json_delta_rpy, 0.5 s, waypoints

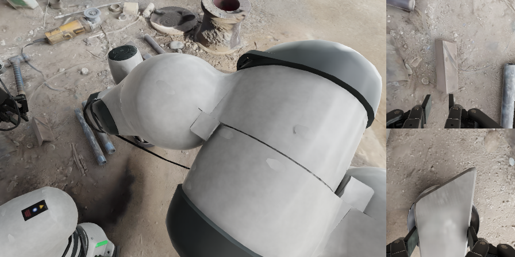R 400 140 66, 0 -1 -100, 82 -57 1, 72. L 390 557 135, 0 0 -100, 50 -87 0, 29. Camera -1 3 759, 49 -5 -87, -3 -100 4

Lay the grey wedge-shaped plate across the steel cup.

{"right": {"position": {"x": 0.0, "y": 1.6, "z": -14.6}, "rotation": {"roll": 0.3, "pitch": 0.0, "yaw": 0.1}, "grip": 0.35}, "left": {"position": {"x": -0.6, "y": -0.3, "z": 0.3}, "rotation": {"roll": 0.1, "pitch": 0.2, "yaw": 0.5}}}
